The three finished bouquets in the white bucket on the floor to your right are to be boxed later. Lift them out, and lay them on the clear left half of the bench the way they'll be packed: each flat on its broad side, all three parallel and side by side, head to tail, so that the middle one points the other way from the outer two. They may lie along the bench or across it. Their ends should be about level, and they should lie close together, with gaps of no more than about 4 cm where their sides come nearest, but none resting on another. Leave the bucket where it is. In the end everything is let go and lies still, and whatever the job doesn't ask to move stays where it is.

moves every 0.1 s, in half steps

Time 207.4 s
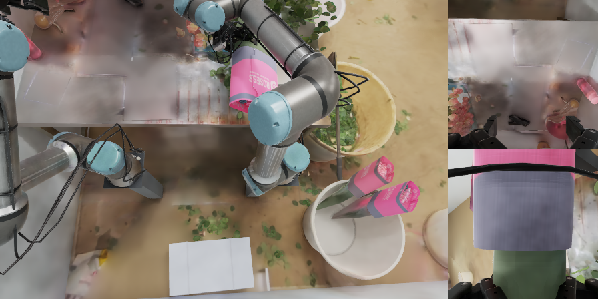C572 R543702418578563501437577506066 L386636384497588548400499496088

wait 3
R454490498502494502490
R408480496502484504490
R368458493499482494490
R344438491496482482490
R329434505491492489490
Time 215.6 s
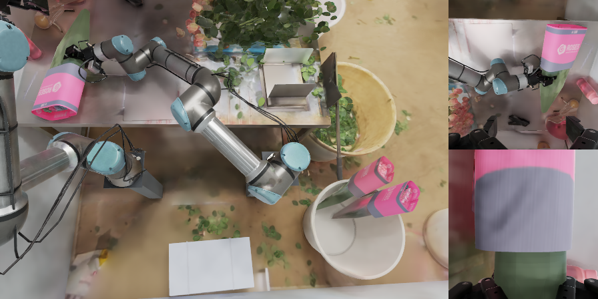C572 R343753430410544501456410504065 L386636384497588548400499496088

R500520500500500500524
R500534500500500500524
R500544500500502500519
R498546500
R504534500
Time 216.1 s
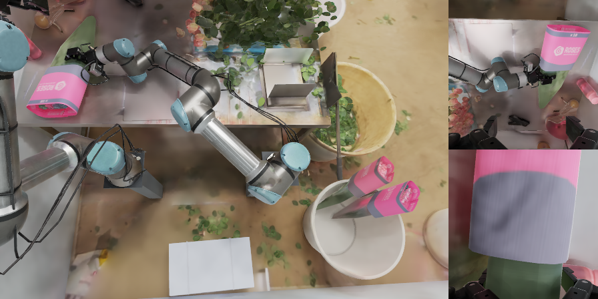C572 R344759430410544501456410504088 L386636384497588548400499496088

R510524499
R528510496
R545504496
R565490496
R579482495
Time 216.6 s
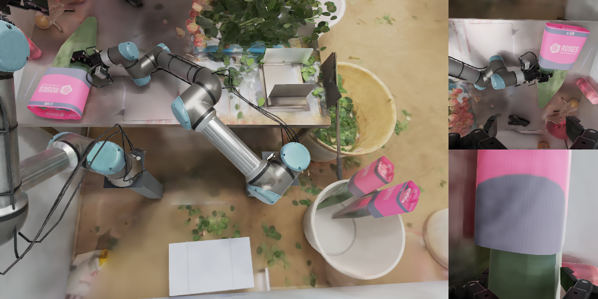C572 R348763430410544502456410505088 L386636384497588548400499496088

R587458493
R591432494502502500500
R583394489503518486500
R576366482504534472500
R586374475510552455500
